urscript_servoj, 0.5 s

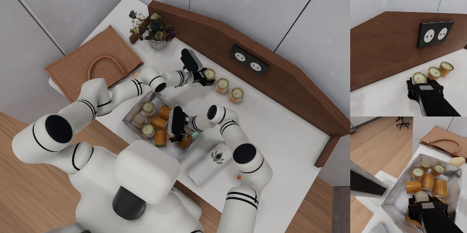R joints 88 112 0 38 -29 47 -92, 252 86 55, -24 39 -89, 86 50 -1, 48. L joints -42 -113 110 41 -46 -18 8, 550 114 53, 68 -30 -67, -40 -92 1, 60. Camera 76 -66 1118, 22 17 -96, 59 -81 -1
servoj([1.5272, 1.9633, -0.0035, 0.6576, -0.5146, 0.8287, -1.6098]) # right
rq_move(58) # right
servoj([-0.7286, -1.9760, 1.9228, 0.7181, -0.8003, -0.3098, 0.1459]) # left
rq_move(9) # left

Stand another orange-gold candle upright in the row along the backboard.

servoj([1.5111, 1.7951, 0.0555, 0.8408, -0.5026, 0.7858, -1.6341]) # right
rq_move(100) # right
servoj([-0.5529, -1.9399, 1.8609, 1.0912, -0.5621, -0.5290, -0.0124]) # left
rq_move(4) # left
